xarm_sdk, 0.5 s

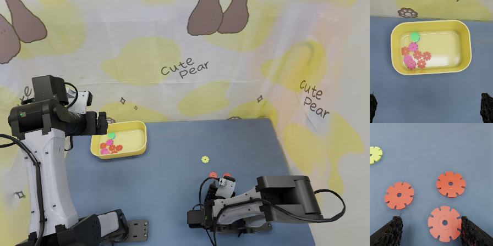R 137 -164 23, 77 -26 -58, -37 -93 -8, 53. L 275 273 312, 49 0 -87, 1 -100 1, 94. Camera -89 -5 841, 56 -4 -83, -7 -100 0
right.set_servo_cartesian([136.8, -163.9, 23.5, -172.6, -53.9, -27.6])
right.set_gripper_position(479)
left.set_servo_cartesian([274.9, 273.0, 312.2, 179.5, -29.1, 0.5])
left.set_gripper_position(850)

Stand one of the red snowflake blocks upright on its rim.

right.set_servo_cartesian([137.2, -170.2, 27.2, -175.4, -55.0, -25.2])
right.set_gripper_position(469)
